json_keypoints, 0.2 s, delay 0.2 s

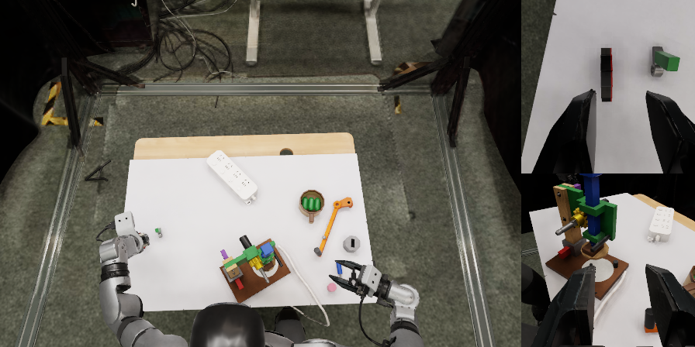R 195 -235 220, 43 87 -24, 89 -45 -1, 36. L 314 323 96, 33 8 -94, 31 -95 3, 35. Camera 65 -42 1196, 38 0 -92, -3 -100 -1
{"right": {"points": [142.9, -338.9, 247.9, 170.2, -222.1, 219.9, 220.0, -247.1, 219.4]}, "left": {"points": [274.8, 313.7, 209.3, 322.4, 296.7, 97.1, 305.4, 348.9, 95.4]}}

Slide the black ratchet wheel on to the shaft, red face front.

{"right": {"points": [142.9, -343.5, 250.1, 170.8, -227.3, 219.8, 221.2, -253.2, 219.9]}, "left": {"points": [271.2, 320.3, 207.9, 317.5, 307.4, 94.6, 300.2, 359.3, 94.8]}}
